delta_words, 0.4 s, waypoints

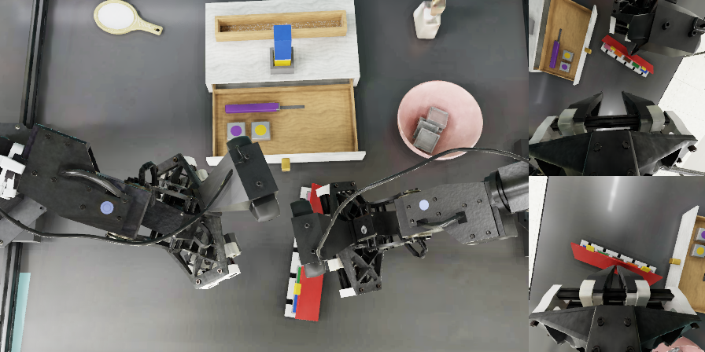R 54 749 70, -48 87 -9, -20 0 98, 0. L -77 650 91, 29 95 7, 39 -5 -92, 41. Camera 804, -3 97 24, 100 4 0

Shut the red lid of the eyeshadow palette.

R left 19 down 10 away 1 tipaway 1 cw 1 tipright 5 L right 0 open 1
